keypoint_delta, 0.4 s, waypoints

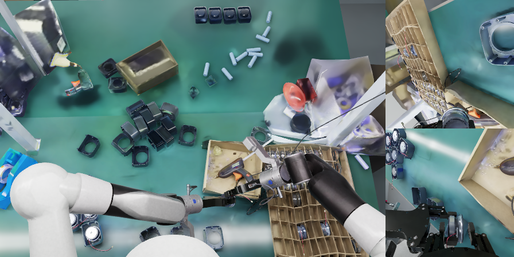R 153 1102 285, -63 77 -6, 72 62 33, 39. L 128 1120 265, 72 65 24, -69 68 24, 45. Camera 1269, 2 90 43, 100 -2 0

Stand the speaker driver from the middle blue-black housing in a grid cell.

R494506499504502499497497496 L500500500511489496490510503
